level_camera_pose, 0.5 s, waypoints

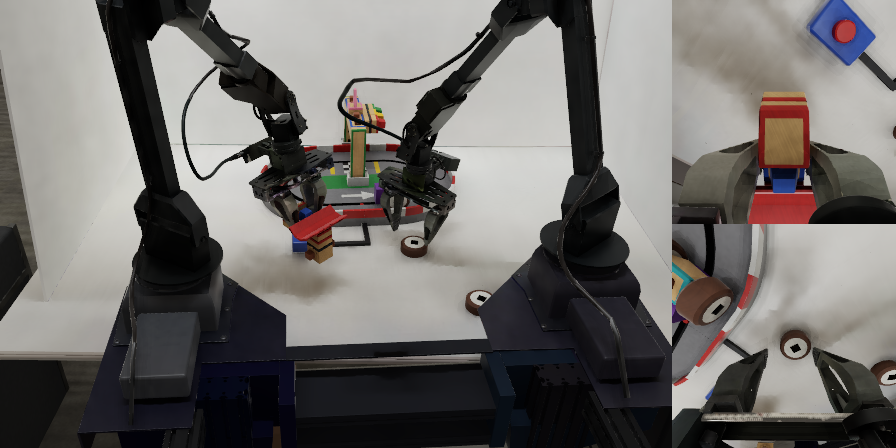R 145 664 1005, -1 100 2, 75 2 -66, 66. L -52 589 908, 18 98 -9, 74 -7 67, 31. Camera 713, 0 55 84, 100 0 0
R536666501499600502575502434066 L487647477518598491574493567031

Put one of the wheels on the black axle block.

R537668500500600500575500434067 L488646478518598492574492567000
